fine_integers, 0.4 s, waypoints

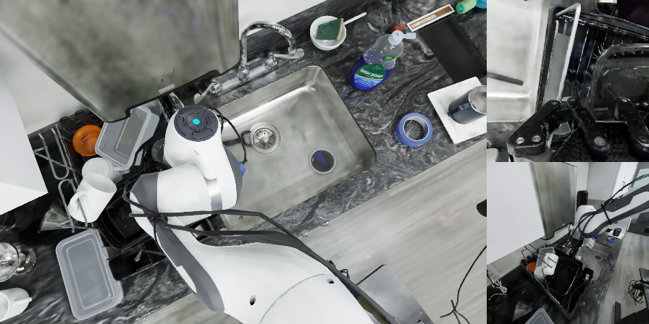R 697 76 182, 7 28 -96, -8 96 27, 41. Camera 491 14 975, 19 -12 -97, -56 -83 0
69689,7558,18231,-1028,30327,4248,4073

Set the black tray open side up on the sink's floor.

70769,8521,16032,-913,30146,4481,4123
